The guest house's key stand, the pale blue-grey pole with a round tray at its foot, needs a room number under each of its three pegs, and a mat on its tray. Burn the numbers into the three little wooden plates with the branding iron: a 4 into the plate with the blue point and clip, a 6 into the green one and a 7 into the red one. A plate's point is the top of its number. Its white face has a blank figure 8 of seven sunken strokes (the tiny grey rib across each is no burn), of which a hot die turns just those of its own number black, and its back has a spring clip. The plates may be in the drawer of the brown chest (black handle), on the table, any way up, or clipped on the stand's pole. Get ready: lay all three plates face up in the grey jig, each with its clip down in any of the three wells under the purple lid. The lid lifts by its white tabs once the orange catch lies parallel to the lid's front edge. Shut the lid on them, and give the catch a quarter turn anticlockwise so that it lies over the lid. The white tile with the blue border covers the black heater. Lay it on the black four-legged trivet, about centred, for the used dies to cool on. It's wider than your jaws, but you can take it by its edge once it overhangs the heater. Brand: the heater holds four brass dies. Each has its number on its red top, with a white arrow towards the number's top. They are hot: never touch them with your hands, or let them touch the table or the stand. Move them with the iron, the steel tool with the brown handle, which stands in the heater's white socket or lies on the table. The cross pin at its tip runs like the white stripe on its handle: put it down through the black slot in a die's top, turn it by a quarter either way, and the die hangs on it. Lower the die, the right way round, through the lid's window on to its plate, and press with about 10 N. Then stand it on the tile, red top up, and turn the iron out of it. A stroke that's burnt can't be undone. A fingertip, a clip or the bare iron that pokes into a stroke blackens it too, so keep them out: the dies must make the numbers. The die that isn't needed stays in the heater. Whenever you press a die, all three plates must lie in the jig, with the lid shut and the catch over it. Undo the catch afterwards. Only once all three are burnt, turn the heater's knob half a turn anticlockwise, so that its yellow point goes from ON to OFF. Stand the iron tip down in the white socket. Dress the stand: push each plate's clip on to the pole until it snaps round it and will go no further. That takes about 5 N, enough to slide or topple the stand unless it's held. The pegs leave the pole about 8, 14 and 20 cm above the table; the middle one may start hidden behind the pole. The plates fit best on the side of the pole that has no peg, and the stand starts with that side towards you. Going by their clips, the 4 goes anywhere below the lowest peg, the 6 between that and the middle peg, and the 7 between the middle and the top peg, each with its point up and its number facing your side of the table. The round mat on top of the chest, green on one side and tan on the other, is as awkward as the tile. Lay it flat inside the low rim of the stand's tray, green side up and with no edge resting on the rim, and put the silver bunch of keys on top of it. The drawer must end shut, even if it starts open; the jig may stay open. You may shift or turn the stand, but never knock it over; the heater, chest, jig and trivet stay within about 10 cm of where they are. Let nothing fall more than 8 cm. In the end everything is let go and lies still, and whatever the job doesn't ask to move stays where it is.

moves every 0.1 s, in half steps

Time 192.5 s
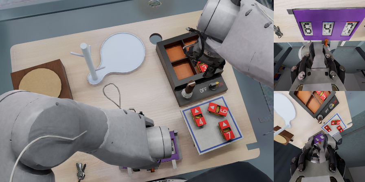C571 R546690334501600506590502456029e568585267 L506736274498600495599503516026e462608275

L526508486505502497500e498522510
L522506487e493524513
Re488500497 L522506487501500496500
Re488500497 L518504494
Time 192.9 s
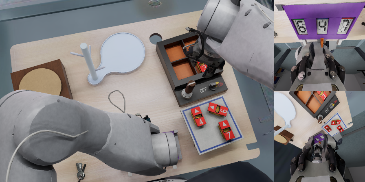C571 R545690333500600506590502456029e567585267 L510737273499600498599501516026e462611276

L514504493502502499500
L515504491
L515504491502502499500e494518509
L512504495e487520509
